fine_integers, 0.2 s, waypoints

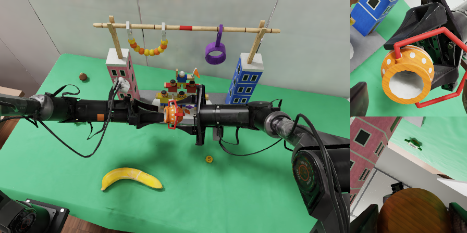R 342 1 155, 3 93 -37, -85 -17 -50, 57. L 322 55 180, 31 -91 -25, -63 -40 66, 77. Camera 10 -66 724, 49 11 -86, 21 -98 0
34183,119,15508,-17464,9875,6275,5668,32177,5453,18045,18475,-4550,7959,7667

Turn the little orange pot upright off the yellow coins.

34185,334,16349,-17177,9755,6484,1551,32141,5412,18071,18424,-4643,7936,7657
